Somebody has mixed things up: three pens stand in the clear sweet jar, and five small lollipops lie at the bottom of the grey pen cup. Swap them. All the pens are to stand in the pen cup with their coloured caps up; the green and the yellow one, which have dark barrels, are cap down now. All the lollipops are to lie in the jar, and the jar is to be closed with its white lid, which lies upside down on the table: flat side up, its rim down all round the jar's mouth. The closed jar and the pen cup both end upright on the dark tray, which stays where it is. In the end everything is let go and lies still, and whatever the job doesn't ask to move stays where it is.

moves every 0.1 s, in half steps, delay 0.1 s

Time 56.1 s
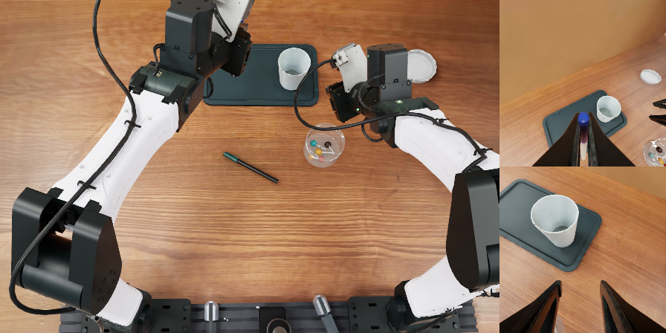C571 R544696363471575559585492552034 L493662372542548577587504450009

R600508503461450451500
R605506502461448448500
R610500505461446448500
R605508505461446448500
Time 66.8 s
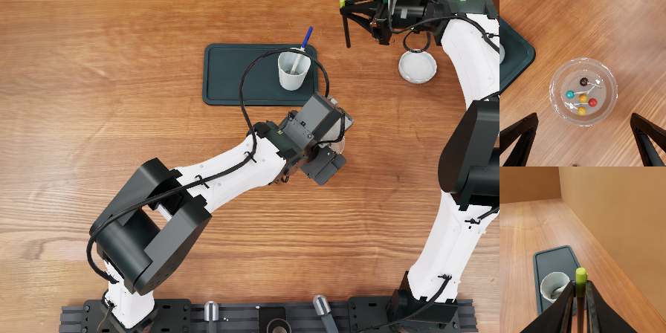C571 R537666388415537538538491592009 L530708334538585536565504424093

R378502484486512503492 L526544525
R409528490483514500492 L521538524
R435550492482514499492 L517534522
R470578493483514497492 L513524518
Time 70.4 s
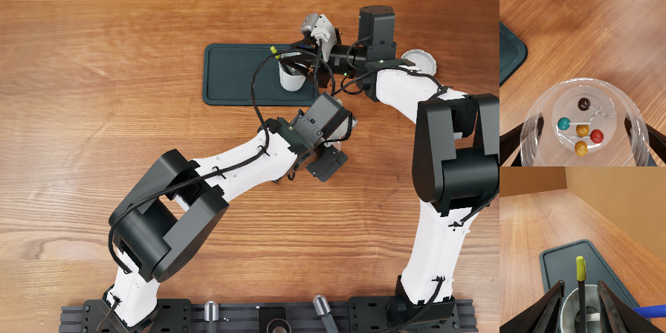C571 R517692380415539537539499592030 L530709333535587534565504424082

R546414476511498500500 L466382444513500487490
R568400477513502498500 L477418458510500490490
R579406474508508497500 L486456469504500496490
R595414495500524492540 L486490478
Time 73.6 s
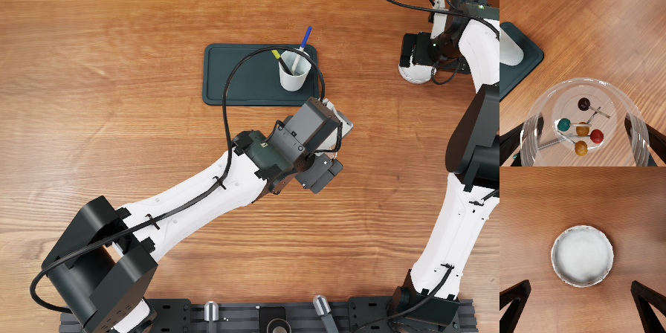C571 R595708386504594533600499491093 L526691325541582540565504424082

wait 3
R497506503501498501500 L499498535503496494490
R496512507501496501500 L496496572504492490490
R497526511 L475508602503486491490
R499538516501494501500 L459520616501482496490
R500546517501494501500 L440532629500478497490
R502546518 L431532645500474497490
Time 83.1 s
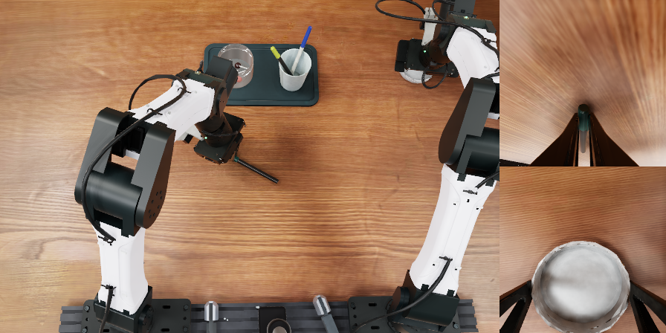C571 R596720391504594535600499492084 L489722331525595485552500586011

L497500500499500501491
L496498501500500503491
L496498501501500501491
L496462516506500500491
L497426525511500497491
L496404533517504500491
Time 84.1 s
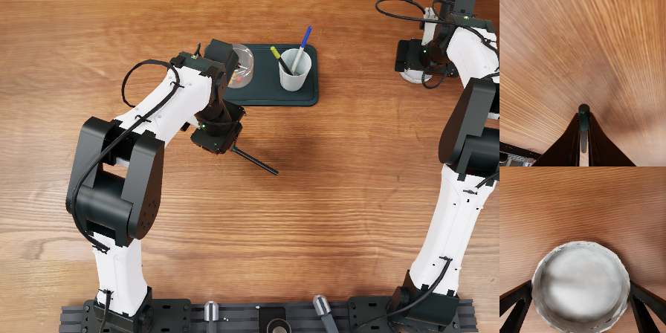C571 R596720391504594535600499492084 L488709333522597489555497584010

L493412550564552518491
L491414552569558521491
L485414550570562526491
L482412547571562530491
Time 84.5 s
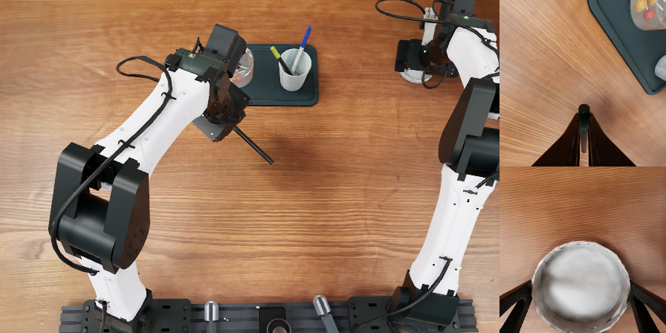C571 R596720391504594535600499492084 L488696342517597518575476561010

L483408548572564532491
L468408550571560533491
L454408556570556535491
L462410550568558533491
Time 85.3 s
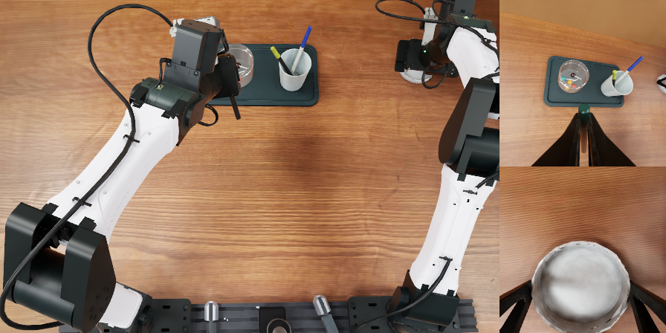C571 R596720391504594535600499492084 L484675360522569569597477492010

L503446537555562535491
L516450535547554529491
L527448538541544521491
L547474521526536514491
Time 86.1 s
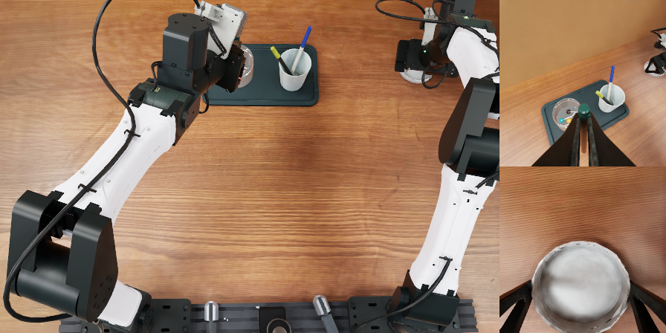C571 R596720391504594535600499492084 L490670368540551576588502452010

L509460511513506498491
L507462510513506498491
L507460510513506498491
L506468508510504498491
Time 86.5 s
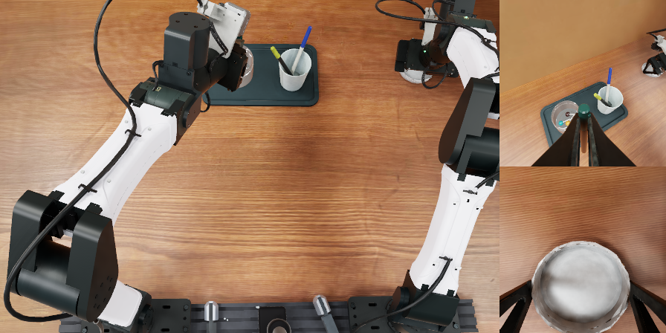C571 R596720391504594535600499492084 L491668369542549576587503450010

L503480503506502500491
L500490500
L500494500
L500494500
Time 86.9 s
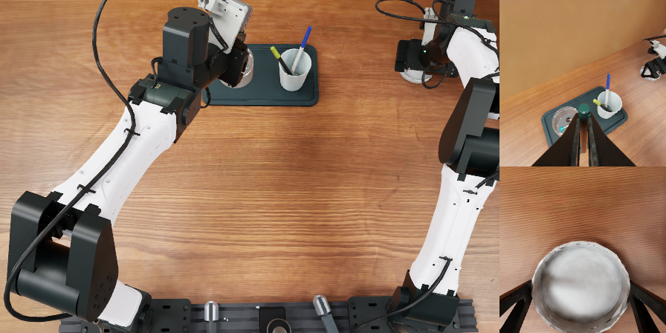C571 R596720391504594535600499492084 L492666370543547577586505449010

L500494500
hold
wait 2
L507500507500496500491
L514500517499492499491
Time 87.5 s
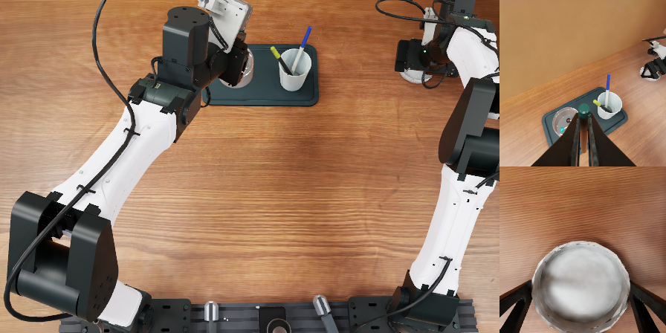C571 R596720391504594535600499492084 L492665370543547577586505449010

L547512529496492501491
L572532538490492502491
L598548546486492503491
L609548554487490504491
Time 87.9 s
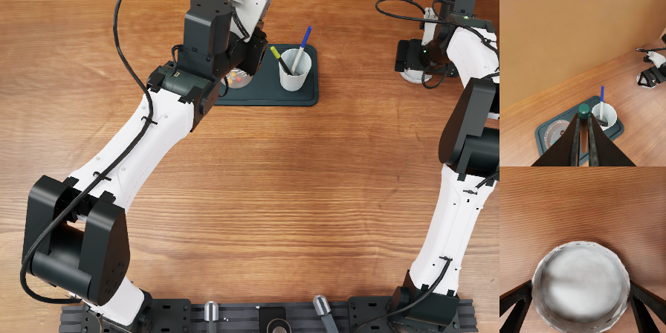C571 R596720391504594535600499492084 L502663374544546577585505448010

L604538557492490503491
L595534554496488501491
L567536546499488499491
L548542539501488496491
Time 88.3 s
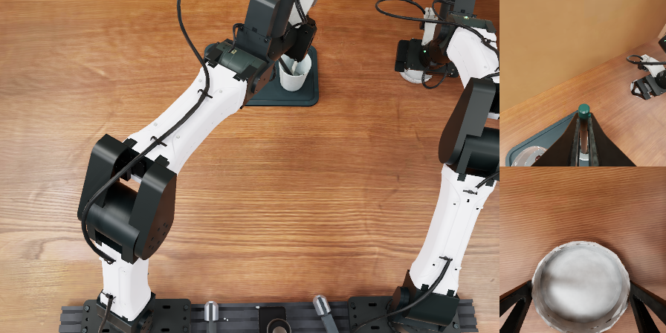C571 R596720391504594535600499492084 L521666383544547576585505447010

L516588515494490500491
L496630496489490506491
L483650480485492507491
L481662476483492509491
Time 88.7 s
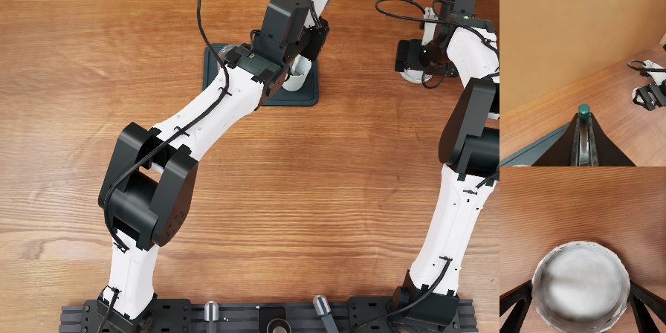C571 R596720391504594535600499492084 L526673386544543579586505449010

L487626485489494506491
L491590492492494503491
L499560493496498501491
L503548491496502501491
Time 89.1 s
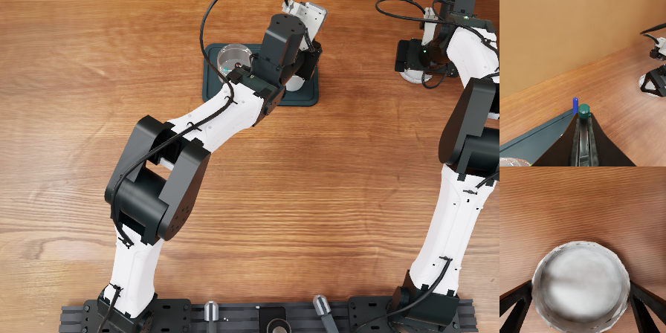C571 R596720391504594535600499492084 L525685385543544579586505450010

L500554489492502503491
L498558487490500504491
L498560487489500506491
L498558487489500506491
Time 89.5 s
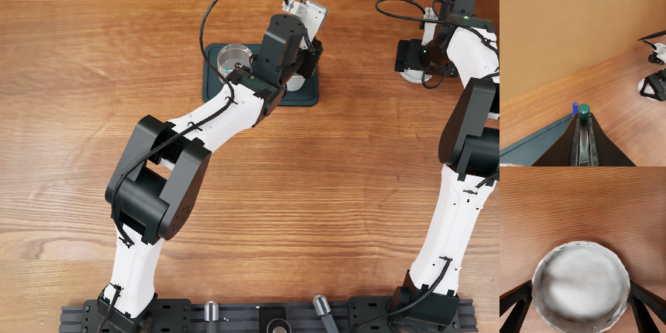C571 R596720391504594535600499492084 L525684386544542580586505450010

L497558489489500506491
L496556487489500506491
L497550489490500504491
L500530492494500503491
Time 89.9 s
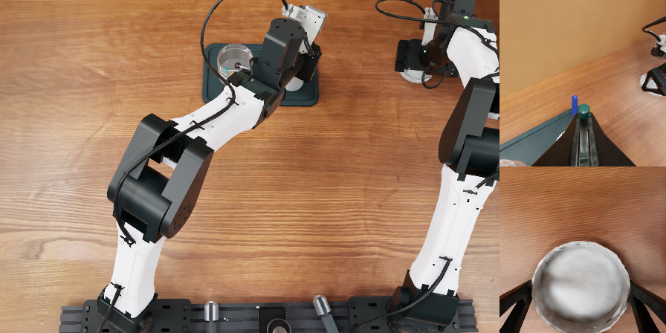C571 R596720391504594535600499492084 L525689385543545578586505450010

L501510496
hold
hold
hold
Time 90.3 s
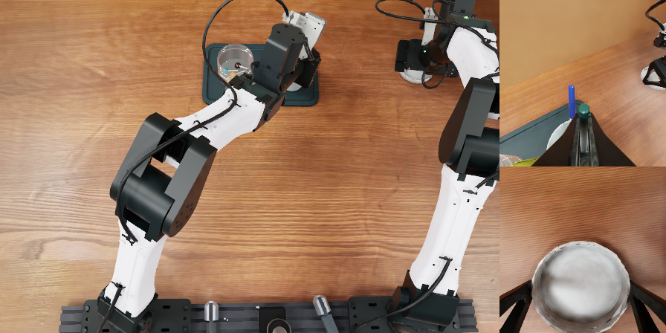C571 R596720391504594535600499492084 L525692384543547577586505449010

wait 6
L499496501
L499496501501500499521
L499496501501500499521
L499498501500500500516
hold
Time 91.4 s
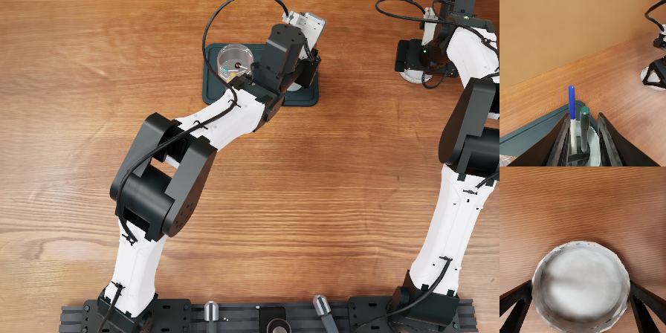C571 R596720391504594535600499492084 L525691384543546577586505449030

hold
hold
R499470496
R497440492
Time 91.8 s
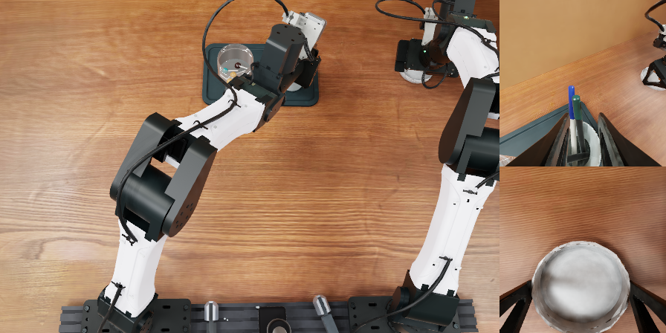C571 R596720391504594535600499492084 L525691384543546577586505449030

R477418489504498504490 L494470492503500497500
R458398495510496507490 L490440482504500496500
R442374493523494511490 L477430461503498497500
R429350495534494511490 L468414447503498497500
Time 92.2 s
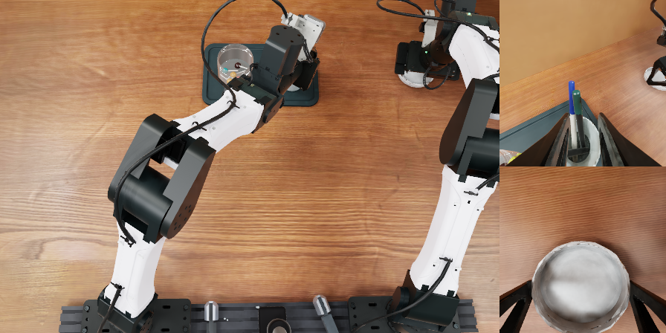C571 R593718386500596529600502493084 L524691382543548577586505449030

R415338487545492517490 L446406447497494489540
R409338478553494521490 L429408450494492480540
R401356458554492528490 L436416451484494465540
R393372449554490533490 L444426454476498451525
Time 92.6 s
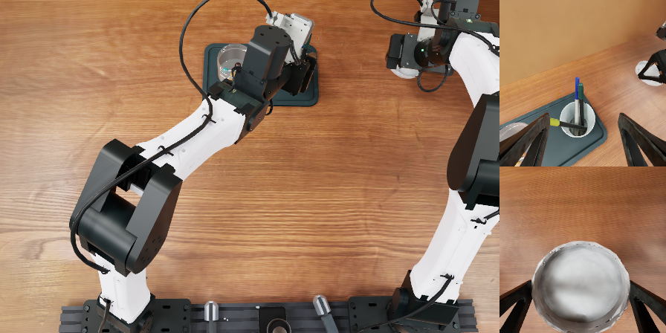C571 R582701383492587548599510498084 L516679373543548576587499451075

R379386437553484541490 L466444455464502437513
R372392430554480545490 L478460454454506427500
R362396423554472550490 L484470451444508423500
R356400415553468552490 L484470448438510420500
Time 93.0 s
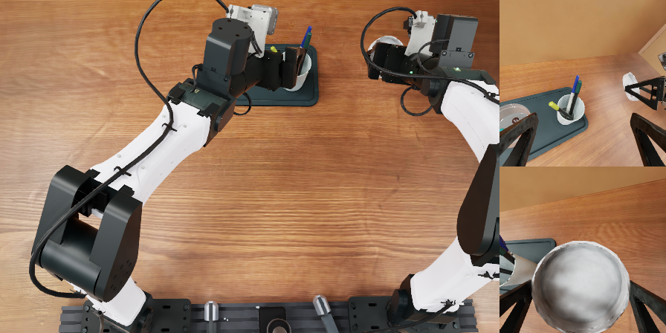C571 R565688375473566571596527512084 L509672367556546569583466456093

R352408411549460553490 L485462446437514421500
R352418405546456553490 L488454446437516421500
R356440407536452552490 L490448445437518424500
R361464405526450548490 L490446445436520426500
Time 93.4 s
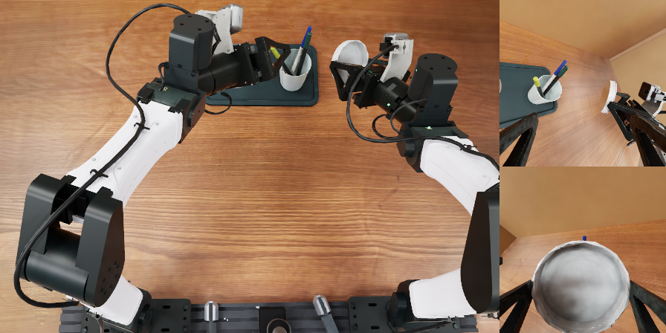C571 R539676362442526577579541545084 L506668360576540552558422475093

R378452425524452541490 L487464448427522431500
R393442443524456535490 L484486448419524437500
R435446464520472525490 L484486445416528440500
R466458478516484518490 L483488444415530444500
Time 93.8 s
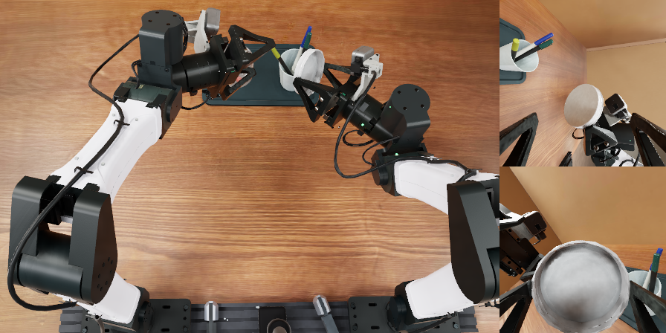C571 R523669355424502565559543568084 L503663355589529536531405499093

R490474487506494511490 L487488448415532450500
R496484490501498507490 L491486452419532454500
R496482490 L518492456433534465500
R496482490 L541500456440534475500
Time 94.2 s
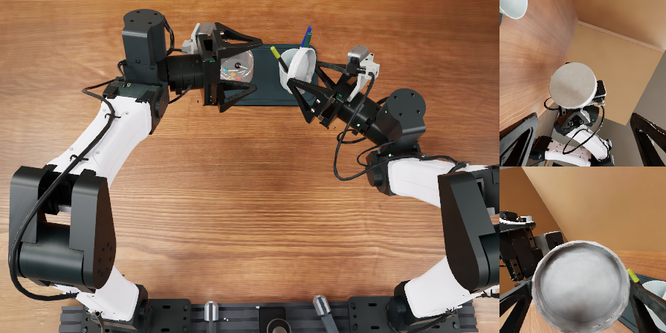C571 R521667354421496562554544572084 L501660349598515516509406532093

R496482490 L544508470459526485500
R496482490 L542512480473518490500
R499484493 L524512490482510496500
R501482496 L510514493484506499500
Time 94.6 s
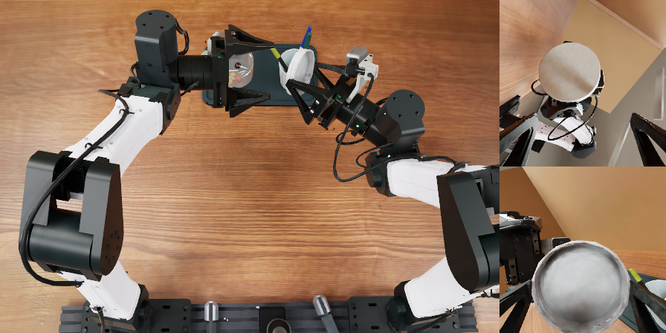C571 R520667353421496561553545572084 L507659346600508504505412546093

R501482496 L506512494492504500500
R501484496 L506510494494504500500
R500488497 L506510494496504499500
R500494500 L506510494496504499500
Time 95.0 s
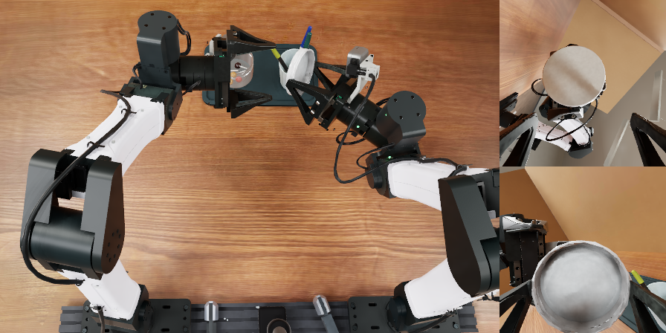C571 R520665353421494561553544573084 L507659346600507504505413549093

L506510494
L504508496
hold
hold
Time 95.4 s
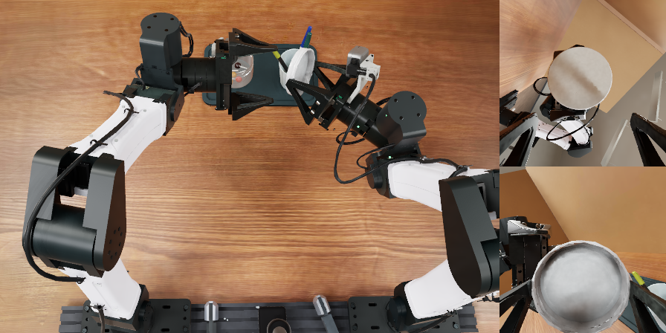C571 R520665352421494561553544573084 L508660345600507502505414551093

hold
hold
L506504503499500501500
L511506506
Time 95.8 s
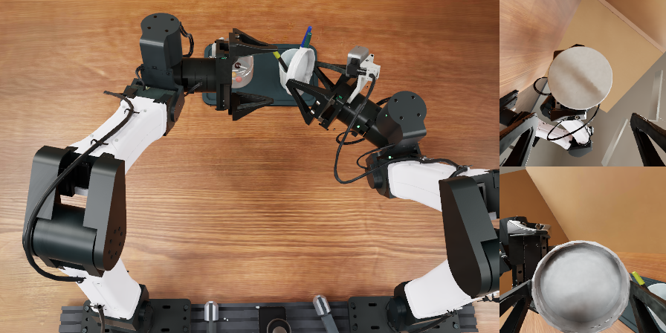C571 R520665352421494561553544573084 L508660345600507502505414551093

L526510511
L537512519499498501500
L544510526
L546502534503492500500
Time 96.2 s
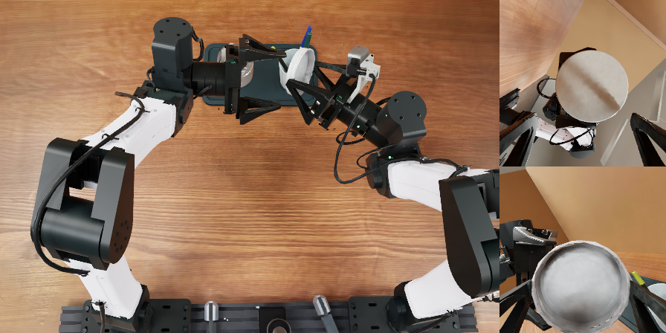C571 R520665352421494561553544573084 L512664345600507499507416553093

L540494536506490500500
L538494532504492501500
R493500493501494499490 L536494527504494501500
R487500487501490499490 L533496521504494501500
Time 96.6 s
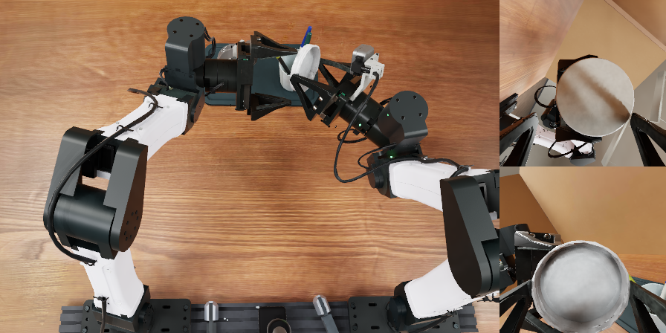C571 R522665355425494565557545569084 L516665348600507500506415552093

R483500486501488499490 L527496518503494500500
R481500485501488499490 L526496514
R481500485501488499490 L524496513
R483500486501488499490 L523496511
